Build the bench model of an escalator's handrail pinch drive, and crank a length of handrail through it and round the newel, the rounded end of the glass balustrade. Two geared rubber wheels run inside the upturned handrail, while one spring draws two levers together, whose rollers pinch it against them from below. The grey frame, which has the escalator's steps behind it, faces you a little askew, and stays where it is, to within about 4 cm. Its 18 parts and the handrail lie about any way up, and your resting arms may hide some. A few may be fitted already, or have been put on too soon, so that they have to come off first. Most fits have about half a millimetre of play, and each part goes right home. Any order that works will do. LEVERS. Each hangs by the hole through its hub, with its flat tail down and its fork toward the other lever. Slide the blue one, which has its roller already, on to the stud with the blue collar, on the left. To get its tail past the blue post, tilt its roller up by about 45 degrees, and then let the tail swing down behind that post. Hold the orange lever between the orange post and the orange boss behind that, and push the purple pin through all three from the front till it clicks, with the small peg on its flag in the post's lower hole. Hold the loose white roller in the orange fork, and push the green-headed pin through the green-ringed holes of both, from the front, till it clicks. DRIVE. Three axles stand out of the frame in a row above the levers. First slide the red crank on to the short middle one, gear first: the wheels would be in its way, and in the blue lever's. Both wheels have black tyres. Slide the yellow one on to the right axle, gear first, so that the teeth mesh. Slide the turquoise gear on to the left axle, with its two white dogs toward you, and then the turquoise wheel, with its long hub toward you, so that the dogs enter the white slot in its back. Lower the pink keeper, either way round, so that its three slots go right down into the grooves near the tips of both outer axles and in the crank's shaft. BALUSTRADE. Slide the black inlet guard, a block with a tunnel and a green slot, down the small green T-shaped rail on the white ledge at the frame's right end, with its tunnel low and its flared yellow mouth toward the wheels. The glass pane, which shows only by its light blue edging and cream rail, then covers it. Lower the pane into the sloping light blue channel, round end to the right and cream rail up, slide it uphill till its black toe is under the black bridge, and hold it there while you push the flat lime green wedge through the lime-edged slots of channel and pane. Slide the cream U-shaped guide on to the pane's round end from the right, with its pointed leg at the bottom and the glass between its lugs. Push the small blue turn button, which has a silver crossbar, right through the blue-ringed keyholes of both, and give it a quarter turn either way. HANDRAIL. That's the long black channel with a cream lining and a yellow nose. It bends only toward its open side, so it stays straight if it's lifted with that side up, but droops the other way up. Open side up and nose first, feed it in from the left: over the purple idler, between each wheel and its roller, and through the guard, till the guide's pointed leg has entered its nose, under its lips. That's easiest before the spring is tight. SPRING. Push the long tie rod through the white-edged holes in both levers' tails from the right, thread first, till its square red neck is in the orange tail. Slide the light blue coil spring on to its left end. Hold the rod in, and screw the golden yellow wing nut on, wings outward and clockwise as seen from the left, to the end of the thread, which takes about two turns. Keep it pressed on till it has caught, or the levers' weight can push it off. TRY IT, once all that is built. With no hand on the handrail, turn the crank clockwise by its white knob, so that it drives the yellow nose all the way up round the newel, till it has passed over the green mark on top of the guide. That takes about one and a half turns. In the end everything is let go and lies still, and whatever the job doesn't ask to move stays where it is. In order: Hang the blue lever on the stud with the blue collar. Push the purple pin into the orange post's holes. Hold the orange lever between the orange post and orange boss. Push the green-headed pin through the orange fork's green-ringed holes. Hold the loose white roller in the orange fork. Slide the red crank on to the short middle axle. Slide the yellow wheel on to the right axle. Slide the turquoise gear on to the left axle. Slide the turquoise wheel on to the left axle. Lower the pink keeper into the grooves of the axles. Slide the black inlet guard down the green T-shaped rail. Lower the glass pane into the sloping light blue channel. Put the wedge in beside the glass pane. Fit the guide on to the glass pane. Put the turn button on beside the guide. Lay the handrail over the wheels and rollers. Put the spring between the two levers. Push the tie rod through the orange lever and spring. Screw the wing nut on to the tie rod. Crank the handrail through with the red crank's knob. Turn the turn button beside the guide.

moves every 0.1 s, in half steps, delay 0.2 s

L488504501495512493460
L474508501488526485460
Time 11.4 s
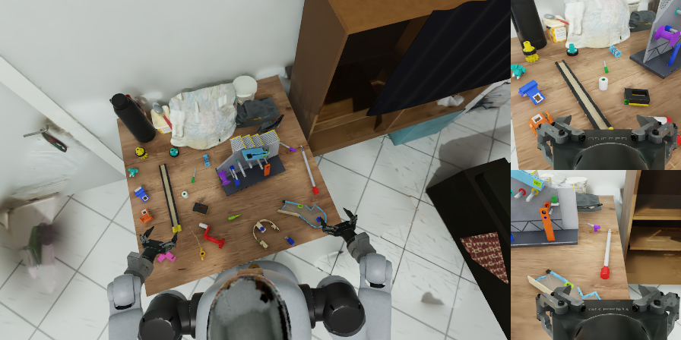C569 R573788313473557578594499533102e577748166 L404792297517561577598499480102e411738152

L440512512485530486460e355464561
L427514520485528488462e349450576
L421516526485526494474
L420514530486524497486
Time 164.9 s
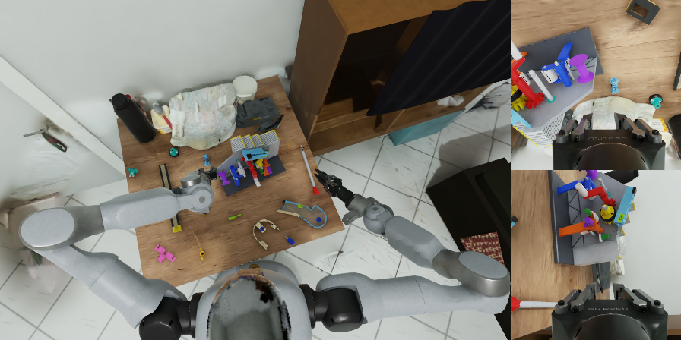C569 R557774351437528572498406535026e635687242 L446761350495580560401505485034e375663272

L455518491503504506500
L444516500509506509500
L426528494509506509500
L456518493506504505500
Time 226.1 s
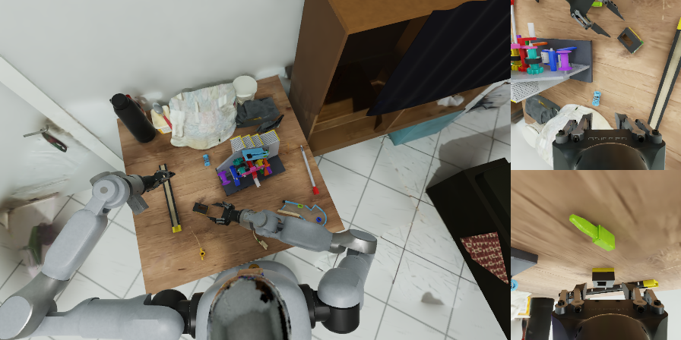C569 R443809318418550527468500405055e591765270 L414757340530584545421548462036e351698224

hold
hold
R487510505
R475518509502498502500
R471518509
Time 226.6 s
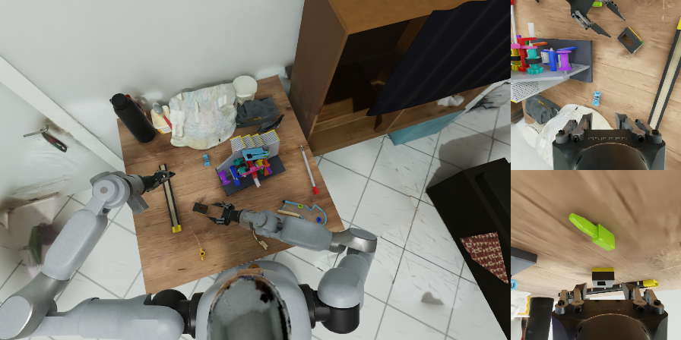C569 R442810318418550527468500405055e590765271 L414757340530584545421548462036e351698224

R483514506
R483510504
R481508504
R482506502
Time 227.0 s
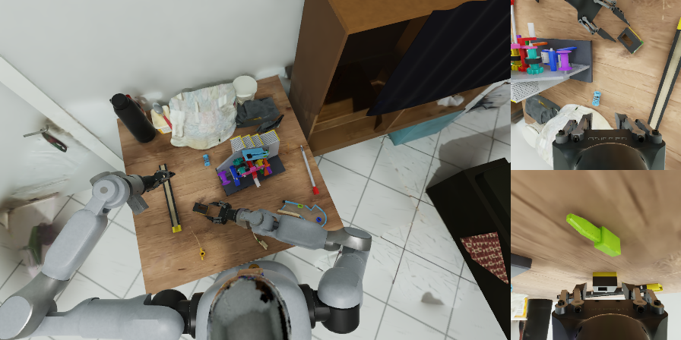C569 R438813320417549527469501405055e587766273 L414757340530584545421548462036e351698224

R486504502
R488504503e490496515
R492504501e495494513
R492504501
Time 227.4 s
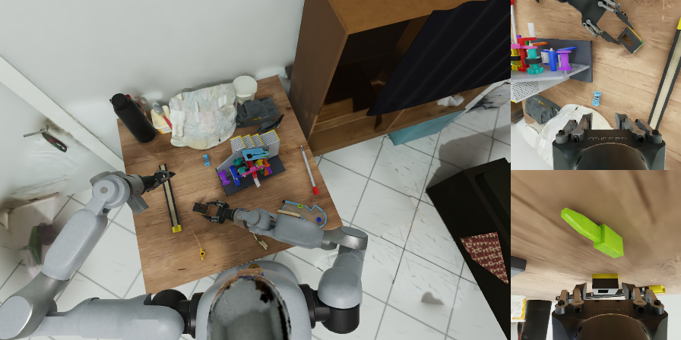C569 R436814321417549527469500405055e584767274 L414757340530584545421548462036e351698224

R488504501
R488502501
R494500501500500500460
R498498502500500500460
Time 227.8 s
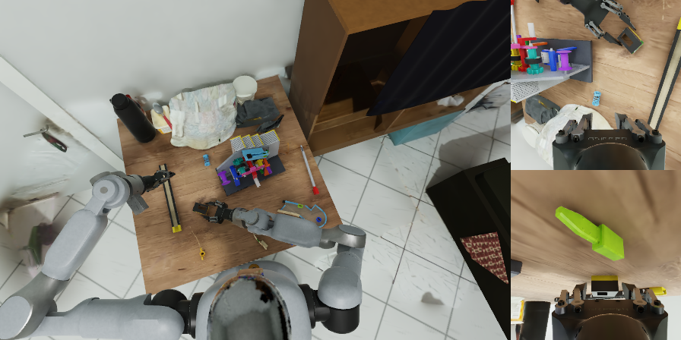C569 R434815321417549527469500405055e583767275 L414757340530584545421548462036e351698224

R498498500500500500460
R498498500500500500461
R498498500500500500461
R498498500500500500460
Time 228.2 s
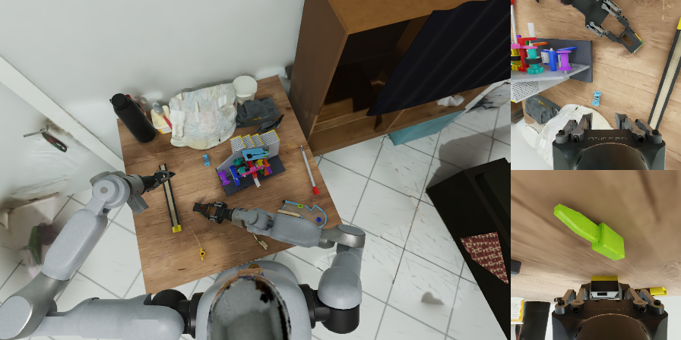C569 R434816321417549527469500405040e582767275 L414757340530584545421548462036e351698224

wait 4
R500484500
R500470500
R513430493
R528402485
R544386481493504509490
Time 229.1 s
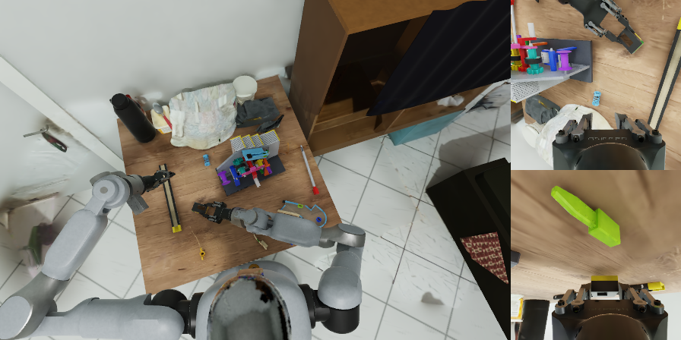C569 R434812320418550527469500405040e583766276 L414757340530584545421548462036e351698224

R556390480486508517490
R572410488480512520490
R576418488475514524490e581462454
R579430496473516523490e582456452
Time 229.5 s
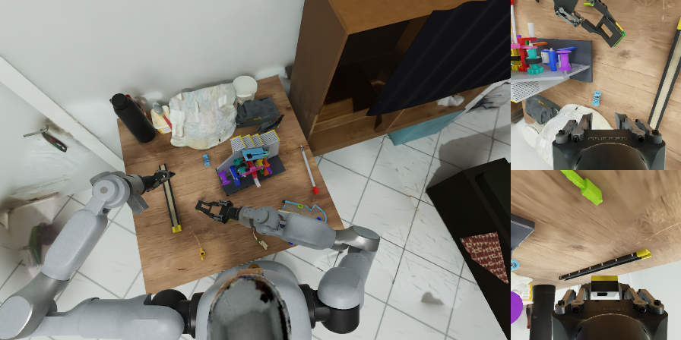C569 R443791317415546526466490407040e594762272 L414757340530584545421548462036e351698224

R580440501476514522490
R574452504476514520490
R572460508476514518490
R550472505484508514490
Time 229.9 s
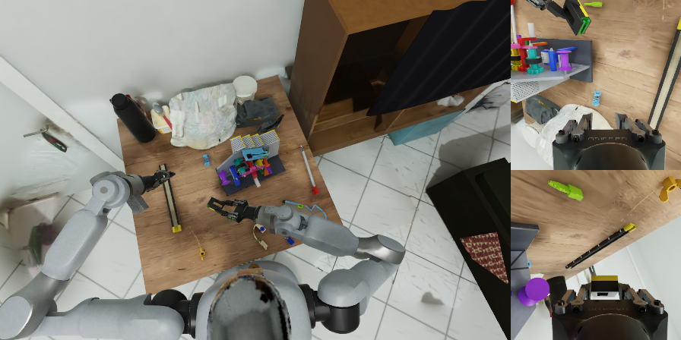C569 R458778315411536527460466415040e609755262 L414757340530584545421548462036e351698224

R551478510484508514490
R561476511478512518490
R553482514483510512490
R551484511483508512490
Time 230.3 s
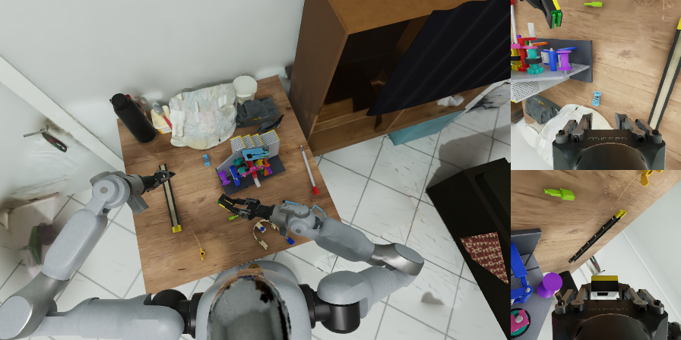C569 R471770317409528529460447426040e619746253 L414757340530584545421548462036e351698224

R561478517478510518490
R552490518485508510490
R552494522483508510490
R560488522476510518490e522464468
